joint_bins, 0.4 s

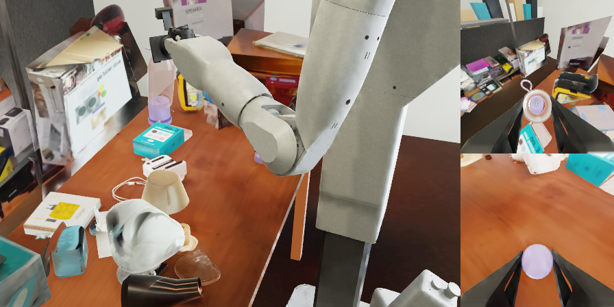R joints 0 -49 68 107 -34 -14 -19, 279 -60 18, 51 50 -70, 70 -72 0, 50. L joints 10 12 -32 -99 11 34 10, 604 -89 272, 67 -62 -39, -68 -74 1, 44. Camera -117 1103 792, 33 -78 -53, -92 -39 0

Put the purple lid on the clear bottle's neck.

128 128 128 128 128 128 128 28 131 125 127 133 127 128 128 0
